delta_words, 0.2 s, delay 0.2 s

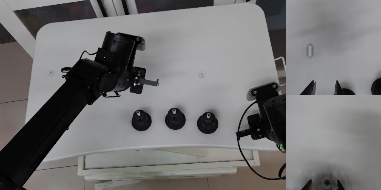R 191 831 294, -14 81 57, 97 0 24, 28. L -130 732 380, 12 88 45, 96 1 -28, 26. Camera 849, -12 90 41, 99 13 0

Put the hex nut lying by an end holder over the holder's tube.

R right 1 down 6 tipnear 1 open 1 L right 0 open 1
